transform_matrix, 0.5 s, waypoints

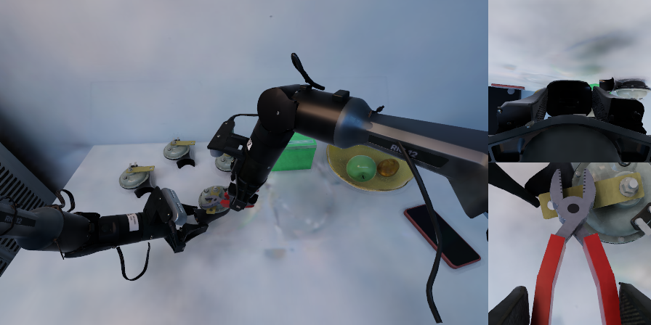R 293 42 165, 3 33 -94, 95 -29 -7, 47. L 296 146 70, 40 -74 -54, 85 51 -7, 53. Camera 12 24 548, 70 1 -72, -2 -100 -4
right matrix: 0.298 0.954 0.028 0.293 0.897 -0.290 0.333 0.042 0.326 -0.074 -0.943 0.165; gripper: 0.047
left matrix: -0.326 0.855 0.404 0.296 0.432 0.515 -0.741 0.146 -0.841 -0.067 -0.537 0.070; gripper: 0.053

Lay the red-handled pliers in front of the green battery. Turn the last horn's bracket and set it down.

right matrix: 0.286 0.958 -0.005 0.289 0.905 -0.268 0.331 0.041 0.316 -0.099 -0.943 0.162; gripper: 0.044
left matrix: -0.328 0.852 0.408 0.296 0.430 0.519 -0.739 0.147 -0.841 -0.066 -0.537 0.070; gripper: 0.012
